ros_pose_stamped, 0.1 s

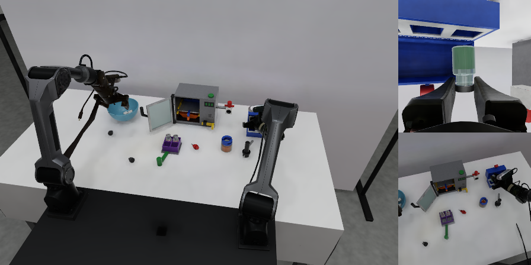R 563 -287 87, 88 33 -34, -35 94 0, 22. L 461 307 155, 46 -3 -89, -1 100 -4, 86. Camera -498 -229 888, 75 13 -65, 18 -98 0
right_pose: {position: {x: 0.5629, y: -0.2867, z: 0.0873}, orientation: {x: -0.145, y: 0.807, z: 0.103, w: 0.563}}
right_gripper: {position: 0.0216}
left_pose: {position: {x: 0.4609, y: 0.3073, z: 0.1546}, orientation: {x: -0.012, y: 0.971, z: -0.018, w: 0.238}}
left_gripper: {position: 0.0857}

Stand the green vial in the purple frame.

right_pose: {position: {x: 0.5594, y: -0.2786, z: 0.1113}, orientation: {x: -0.147, y: 0.804, z: 0.106, w: 0.566}}
right_gripper: {position: 0.0151}
left_pose: {position: {x: 0.4607, y: 0.3073, z: 0.1546}, orientation: {x: -0.012, y: 0.971, z: -0.018, w: 0.238}}
left_gripper: {position: 0.0864}
